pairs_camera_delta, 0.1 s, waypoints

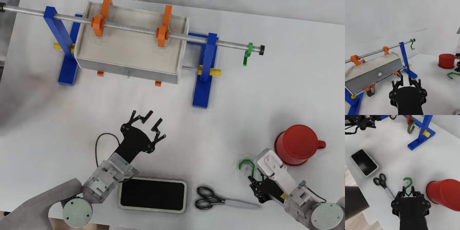R 203 145 1048, -39 -26 88, 74 -65 14, 24. L -45 12 1000, 61 -76 23, 78 63 2, 20. Camera 1100, 0 -26 -97

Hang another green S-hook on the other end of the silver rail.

R: position x=-105 y=-88 z=-31 rotation rx=-2.9 ry=+5.0 rz=+2.5 grip=-24 | L: position x=+26 y=+12 z=+16 rotation rx=+17.4 ry=-21.2 rz=+8.1 grip=+1
